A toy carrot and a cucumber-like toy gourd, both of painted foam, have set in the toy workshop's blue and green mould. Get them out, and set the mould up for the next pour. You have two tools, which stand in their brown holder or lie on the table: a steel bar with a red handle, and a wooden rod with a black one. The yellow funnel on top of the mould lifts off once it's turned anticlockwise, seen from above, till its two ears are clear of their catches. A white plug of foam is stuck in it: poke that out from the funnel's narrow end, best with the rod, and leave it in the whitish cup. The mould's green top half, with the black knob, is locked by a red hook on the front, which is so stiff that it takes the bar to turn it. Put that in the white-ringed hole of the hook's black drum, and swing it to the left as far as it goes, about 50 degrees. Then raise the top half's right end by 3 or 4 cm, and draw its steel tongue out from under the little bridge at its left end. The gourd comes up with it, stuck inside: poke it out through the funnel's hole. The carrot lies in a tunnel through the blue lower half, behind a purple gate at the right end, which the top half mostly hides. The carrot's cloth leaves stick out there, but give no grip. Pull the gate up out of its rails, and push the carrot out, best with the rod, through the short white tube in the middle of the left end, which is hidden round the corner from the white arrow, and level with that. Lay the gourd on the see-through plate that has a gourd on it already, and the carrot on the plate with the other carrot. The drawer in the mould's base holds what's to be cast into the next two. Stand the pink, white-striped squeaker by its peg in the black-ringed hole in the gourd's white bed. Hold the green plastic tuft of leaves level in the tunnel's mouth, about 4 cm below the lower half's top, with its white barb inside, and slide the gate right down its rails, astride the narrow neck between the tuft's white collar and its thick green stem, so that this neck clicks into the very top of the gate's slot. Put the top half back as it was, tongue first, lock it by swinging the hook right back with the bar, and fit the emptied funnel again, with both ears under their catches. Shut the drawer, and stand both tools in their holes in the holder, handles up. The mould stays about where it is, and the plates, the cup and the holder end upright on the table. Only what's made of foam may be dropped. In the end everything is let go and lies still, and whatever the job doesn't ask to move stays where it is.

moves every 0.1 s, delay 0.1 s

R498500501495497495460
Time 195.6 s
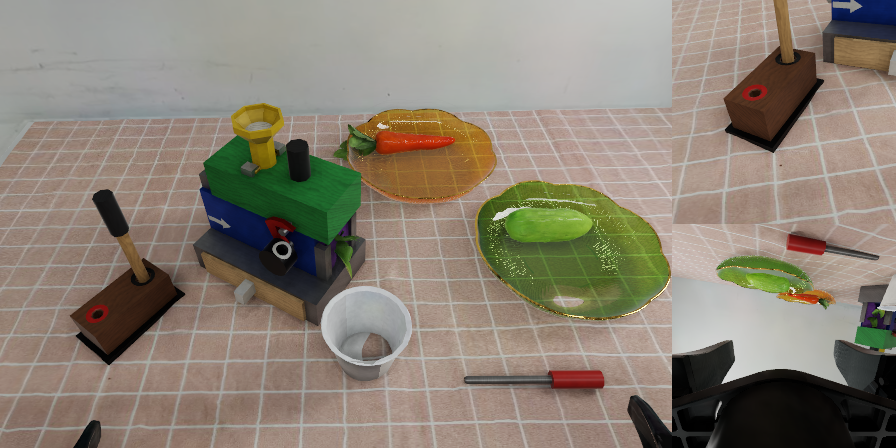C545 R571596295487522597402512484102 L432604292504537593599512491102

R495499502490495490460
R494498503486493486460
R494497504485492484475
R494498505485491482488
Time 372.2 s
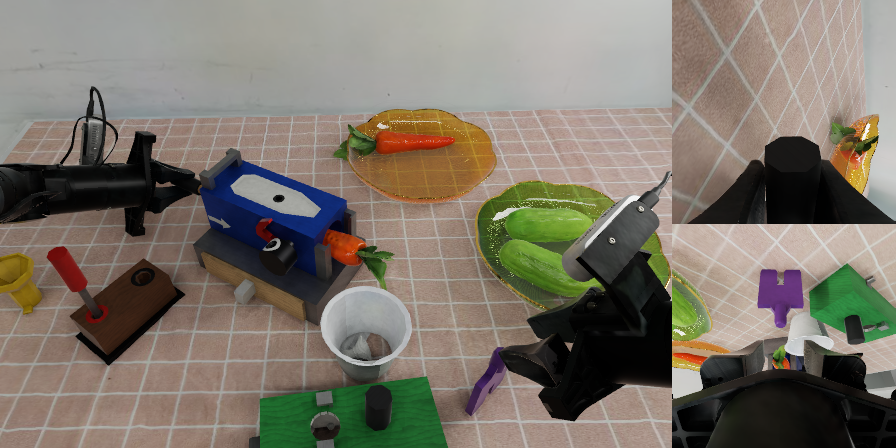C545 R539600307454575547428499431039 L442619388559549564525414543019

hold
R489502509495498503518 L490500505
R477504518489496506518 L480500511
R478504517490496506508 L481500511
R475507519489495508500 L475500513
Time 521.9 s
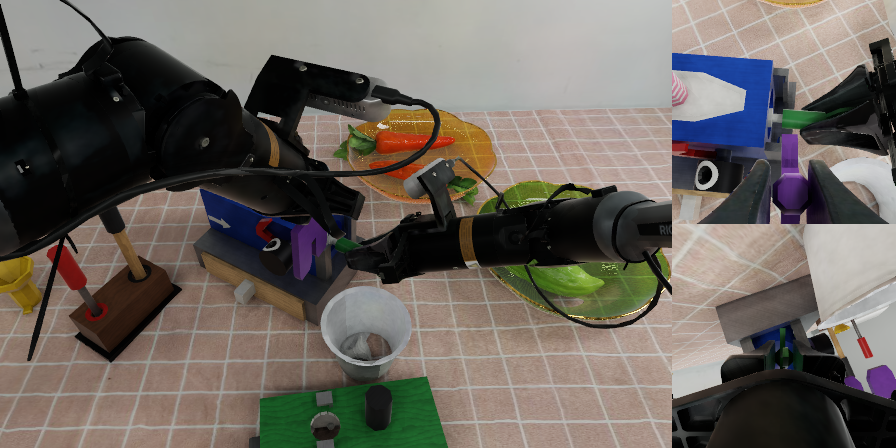C545 R502615348416545529453464419016 L492581337526580555590500456015

R500503502
R500503501
R500503501
R500504501
R500504501
R500504501
R500504501
R500504501
R500503501
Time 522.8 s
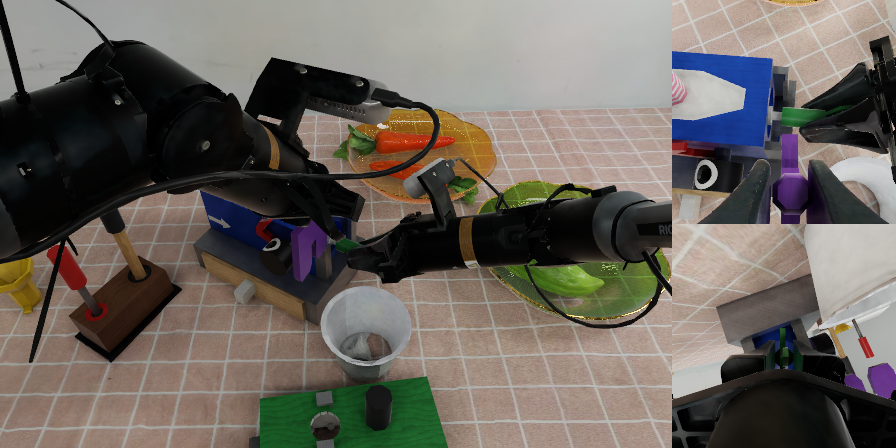C545 R502615348416546529452464420016 L492582337526580554590500456015

R499502500
hold
hold
hold
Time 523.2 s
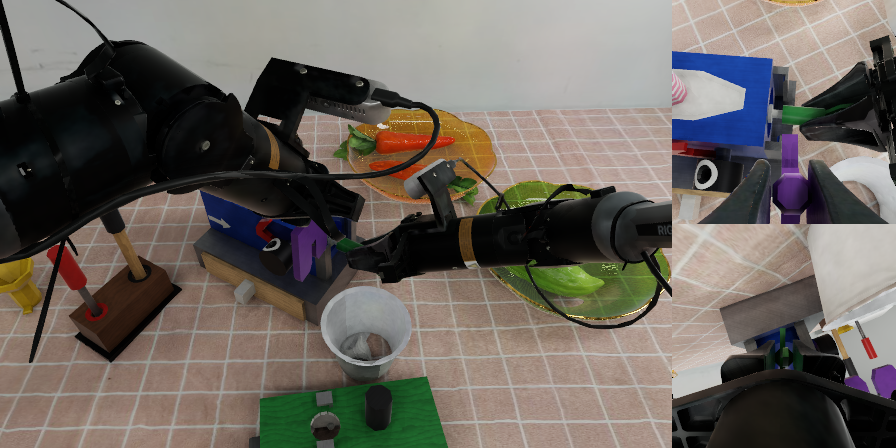C545 R502616348416546530452464420016 L492582337526580554590500456015

R499501500
R498501501
hold
hold
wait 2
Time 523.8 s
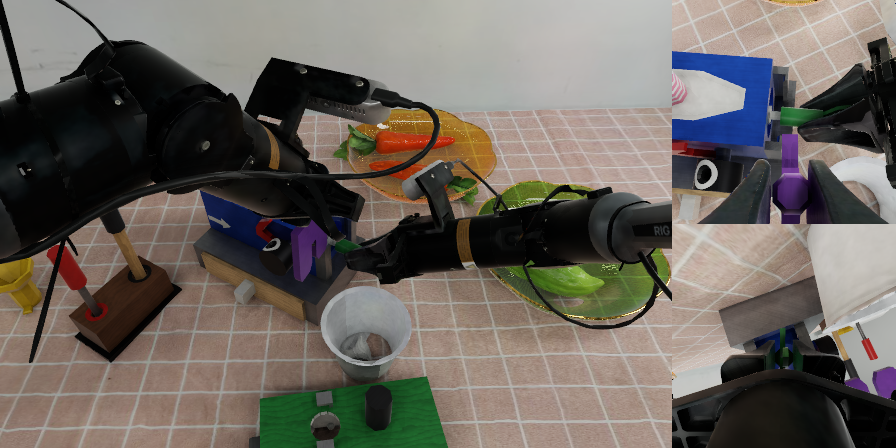C545 R502616348417546530452464420016 L492582337526580554590500456015

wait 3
L506494512501502499490
L511489523501503499490
L516490531502505498490
L514497531501504499490
L510502525499503500490
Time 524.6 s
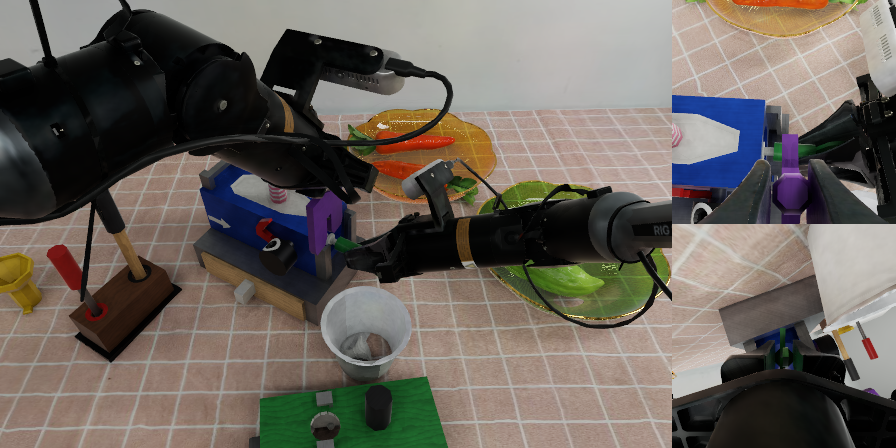C545 R502616349417546530451464420016 L496578344530577556588499453015

L508505521499502500490
L506506517499502499490
L505507514
L504506513500502500490
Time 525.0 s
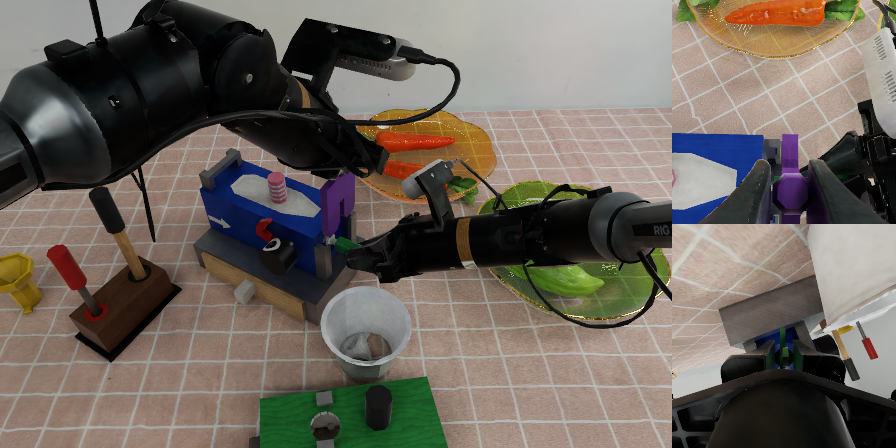C545 R502616349417546530451464420016 L499580350532577555587499450015

L503502510
L501503507
L500505505
L500508504
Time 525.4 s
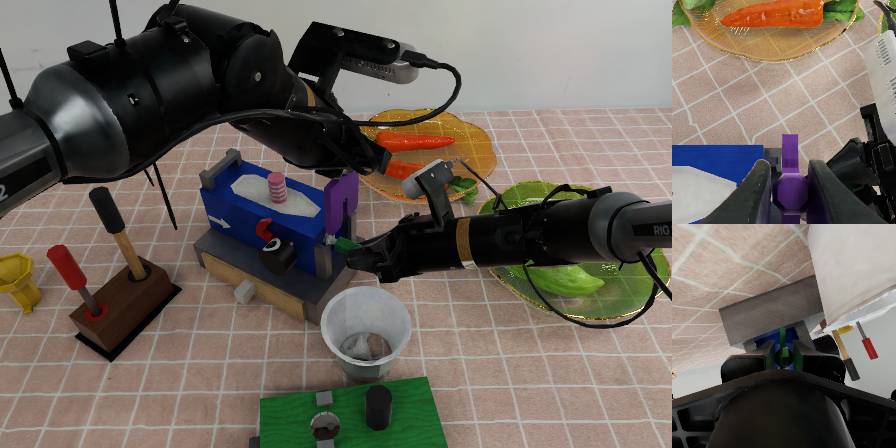C545 R502616349417546530451464420016 L500581352533577554586499448015

L499511503
L499511503
L499508503
L499505503
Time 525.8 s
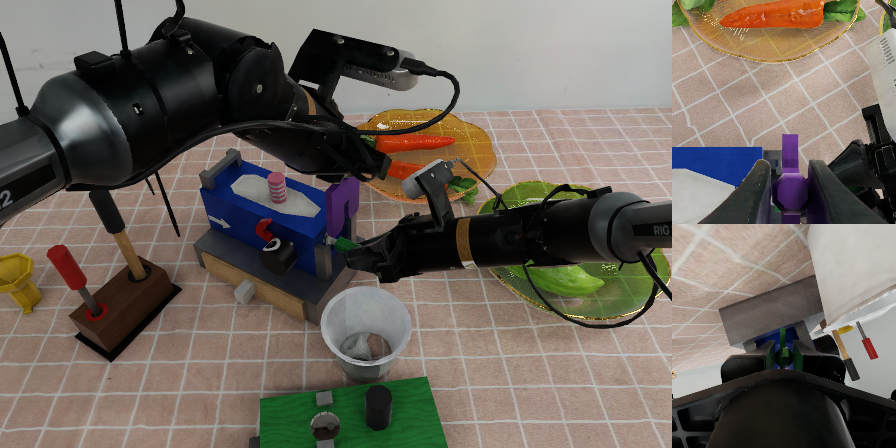C545 R502616349417546530451464420016 L501583352534577555586499448015

L499505502
L498505502
L499505502
L499504502
L499503502
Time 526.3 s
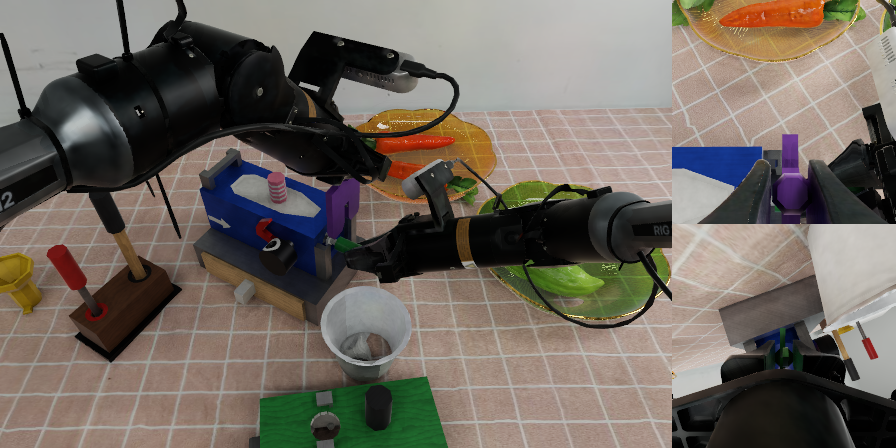C545 R502616349417546530451464420016 L501583352534577555586499448015

L499504503
L499504503
L499503502
L499503503
L499503503
L499503502
L499503502
L499503502
L499503502
L499503503
L499503502
L499502502
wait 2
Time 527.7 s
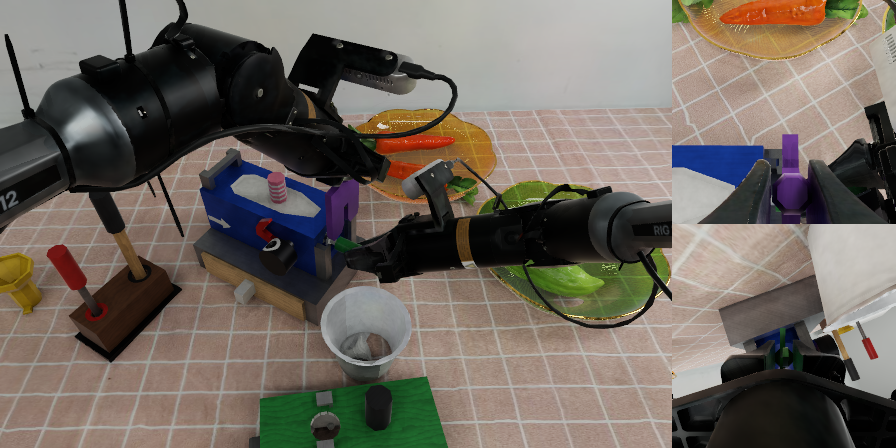C545 R502616349417546530451464420016 L500584353533577554586499449015

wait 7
L499501501
L497503503
L495504503
L494505503
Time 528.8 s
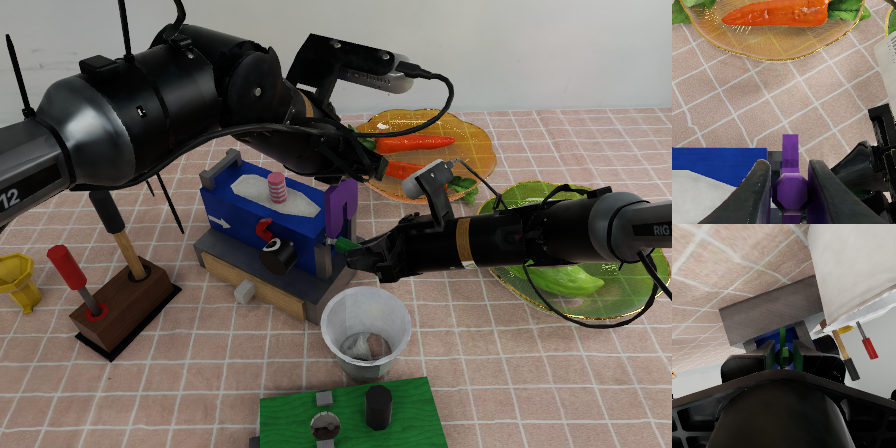C545 R502616349417546530451464420016 L500584354534577555586499449015

L494506502
L494505502
L496505500
L497505499
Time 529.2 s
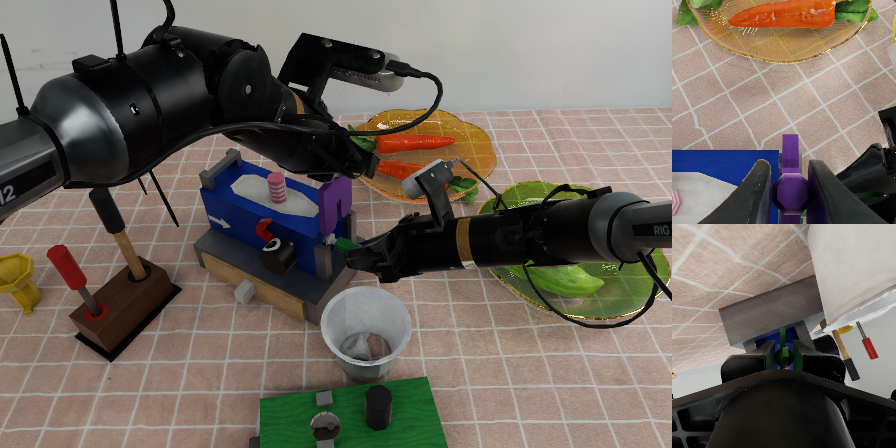C545 R502616349417546530451464420016 L498585355534576555586499449015

L499507498
L499509499
L499511499
L500511499
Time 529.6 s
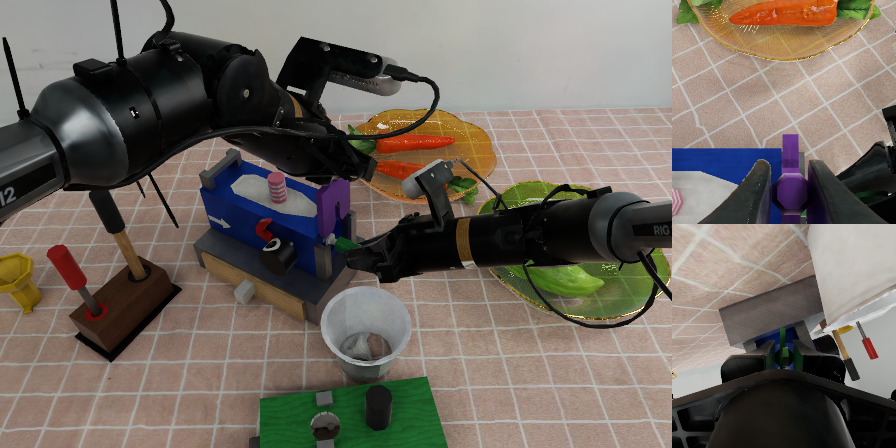C545 R502616349417546530451464420016 L498586355534577555586499449015

L500512498
L500512498
L500512498
L500512498
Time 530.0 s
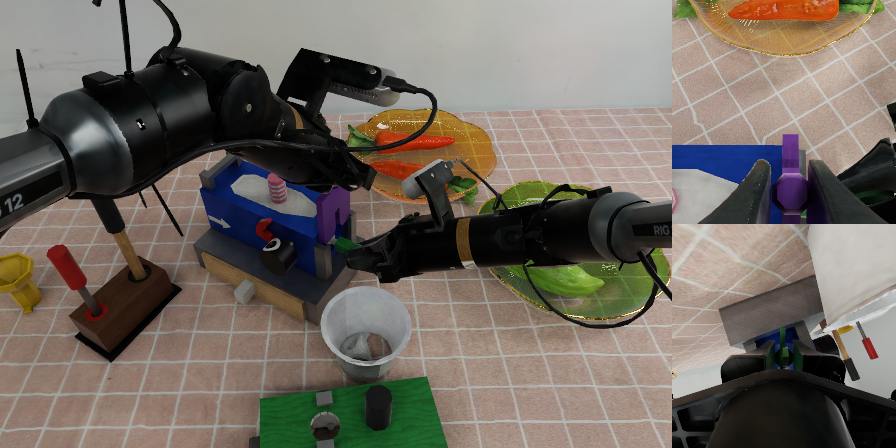C545 R502616349417546530451464420016 L498588355534577555586499449015

L500509498
L500507499
L500505499
L500503499
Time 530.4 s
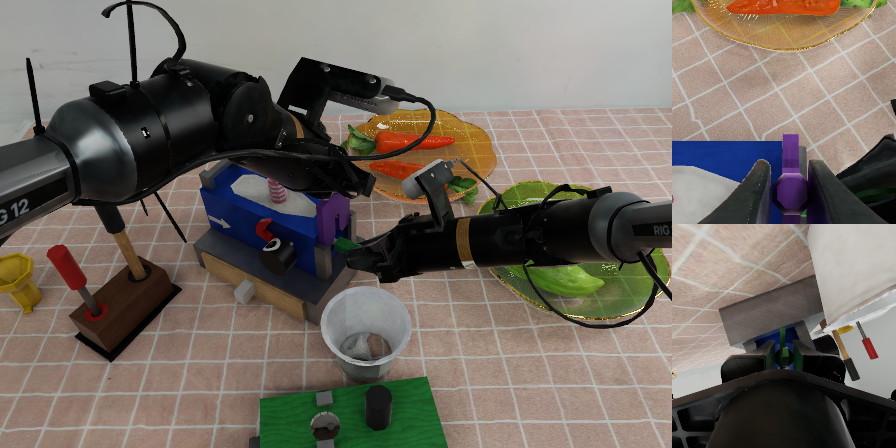C545 R502616349417546530451464420016 L497590355534577555586499449015

L500503499
L500503498
L500503499
L500503499
L500503499
L500503498
L500503499
L500503499
L500502499
L500502499
L500505498
L500508498
L500511498
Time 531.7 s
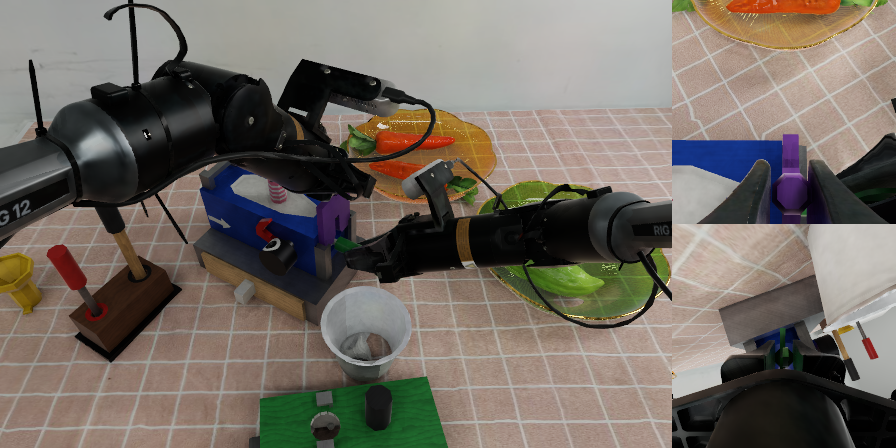C545 R502616349417546530451464420016 L497591355534577555586499449015

L501512498
L501512498
L501512498
L501509498
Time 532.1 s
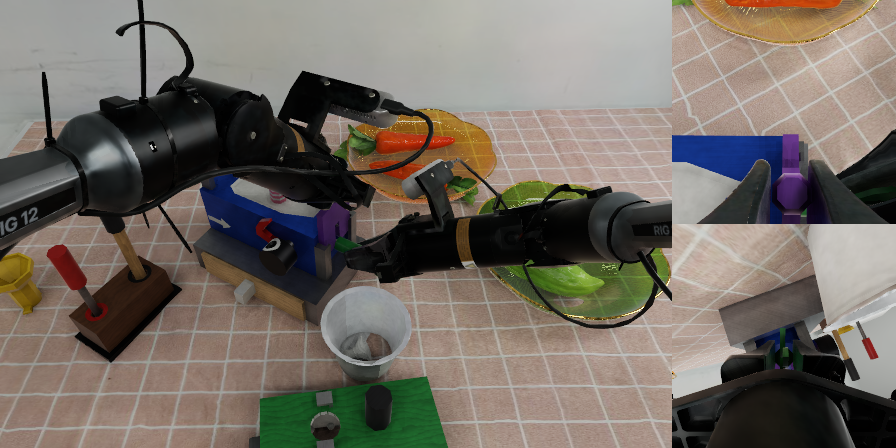C545 R502616349417546530451464420016 L497594355534577555586499449015

L501509498
L501509498
L501508498
L501506498
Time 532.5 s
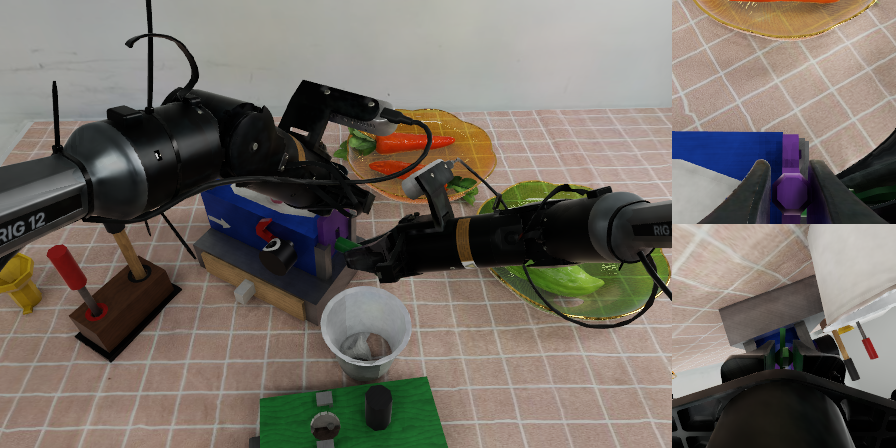C545 R502616349417546530451464420016 L497596355534577555586498449015

L501504498
L501503498
L501503498
L501502498
L501502498
L500502498
L500502498
L500502498
L500502498
L500502498
L500502498
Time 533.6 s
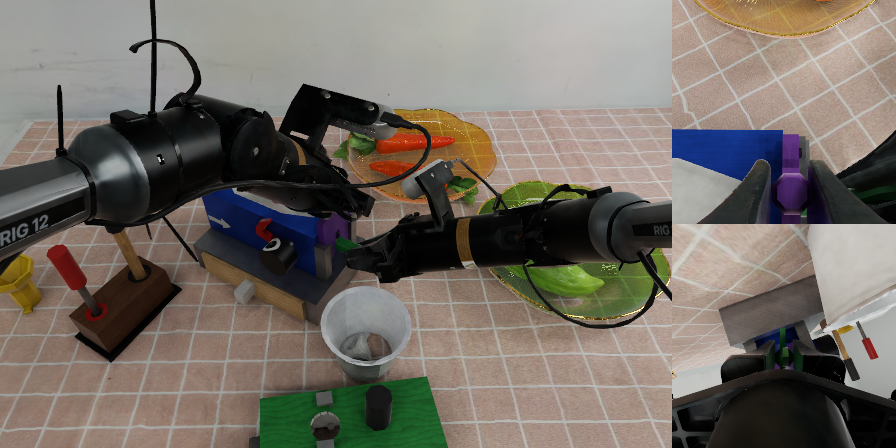C545 R502616349417546530451464420016 L497597355534577555586498449015

L501502498
L501502498
L500501498
hold
L500506499
L500511499
L500510499
L500510499
L500509499
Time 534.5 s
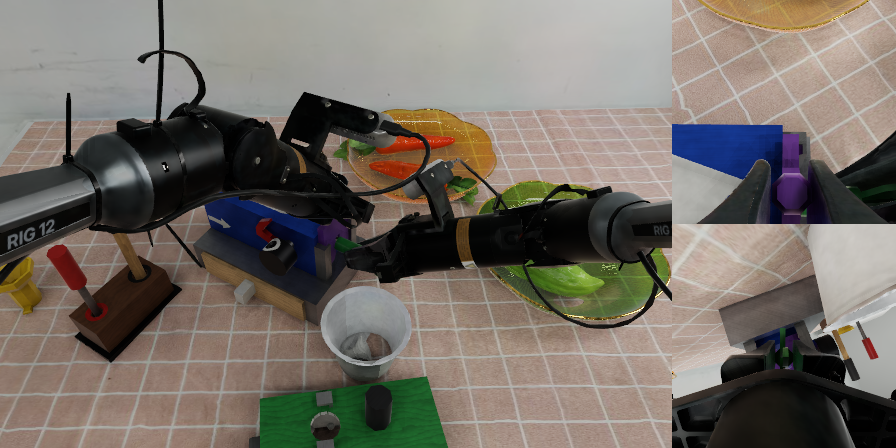C545 R502616349417546530451464420016 L497599355534577555586498449015

L501507499
R500496500 L501509499
R500493500 L500511499
R499493499 L500511499
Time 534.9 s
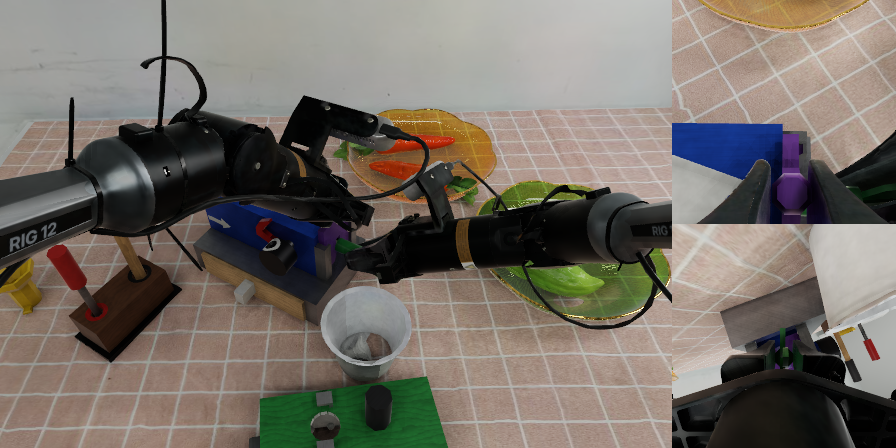C545 R502617349417547530451464421016 L497600355534576555586498449015

R499491499 L500510499
R499488499 L500507499
R500490499 L500505499
R499491499 L500505499
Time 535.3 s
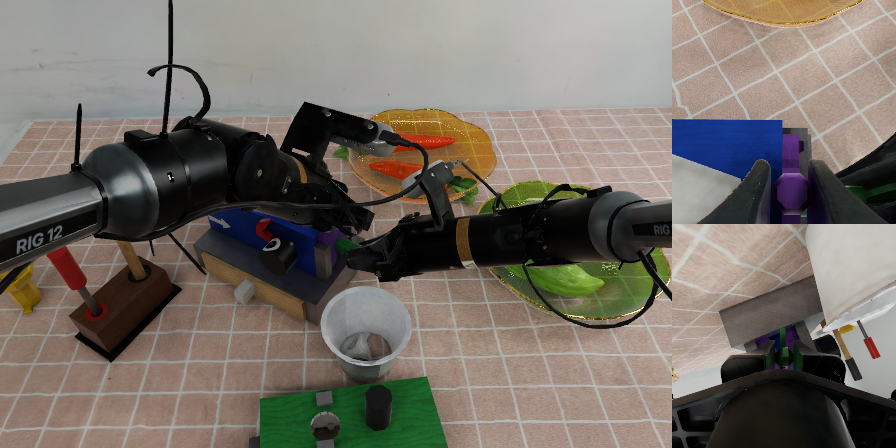C545 R502616349417547530451462422016 L497602355534576555586498449015

R499491500503499501490 L500505499
R499491500503499501490 L500505499
R499491500503499501490 L500504499
R499491500503499501490 L500504499
R499491499503499501490 L500504499
R498491499503499501490 L500504499
R498491499503499501490 L500504499
R499491500 L500504499
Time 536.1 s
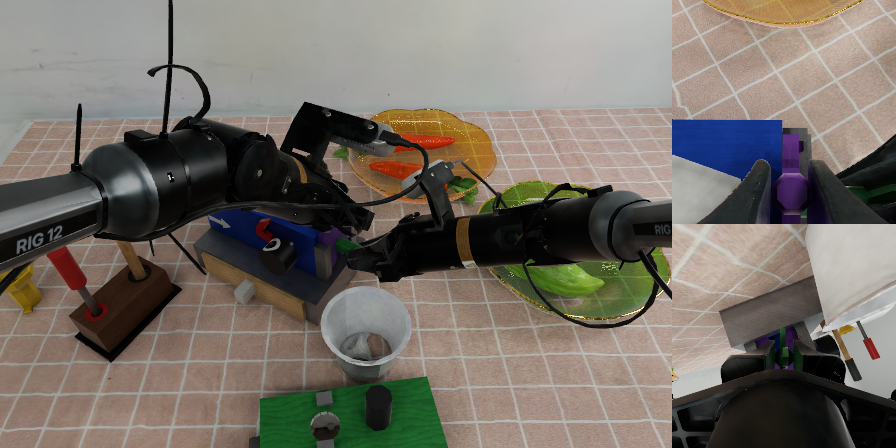C545 R502616348417547530451463421016 L497602355534576555586499449015

R499491500 L500504499
R499491500 L500504499
R499491500 L500504499
R499494500 L500503499
R499496500 L500502499
R499498500 L500502499
R499500499 L500501499
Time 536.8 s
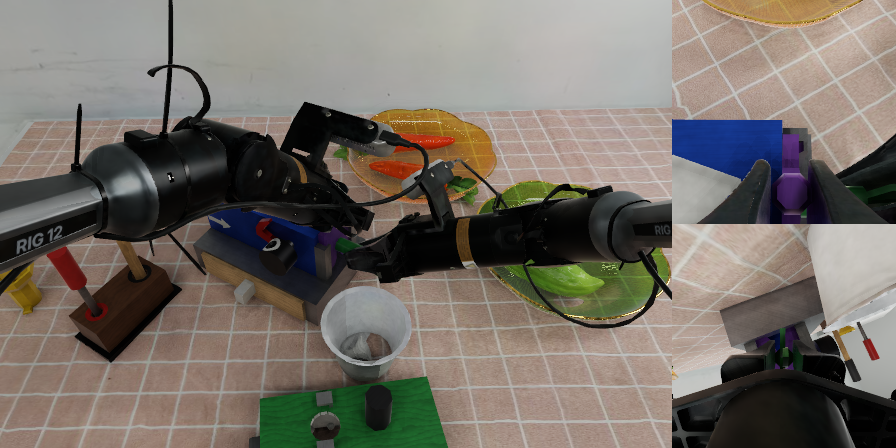C545 R502616349417547530451464421016 L497602355534576555586499449015

hold
hold
hold
hold
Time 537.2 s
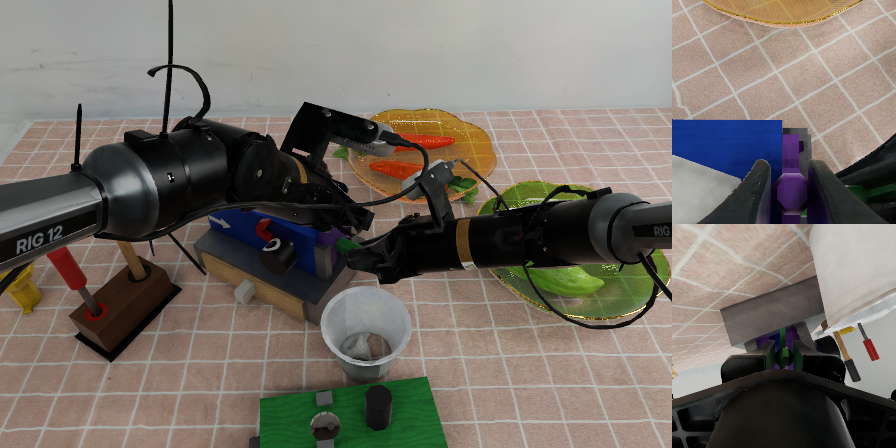C545 R502616349417546531451465420016 L497602355534576555586499449015

hold
hold
hold
hold
